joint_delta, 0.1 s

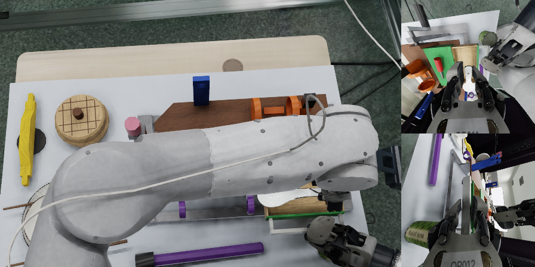R joints -25 8 -29 -131 -112 19 -17, 269 -151 143, 50 84 -23, 42 0 91, 22. L joints -15 -102 14 -75 -15 -12 -64, 329 -181 203, 1 -19 -98, -100 6 -2, 17. Camera 129 62 1014, 37 -3 -93, -7 -100 0

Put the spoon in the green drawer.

R500500500500500500500478 L524455496581503432493483
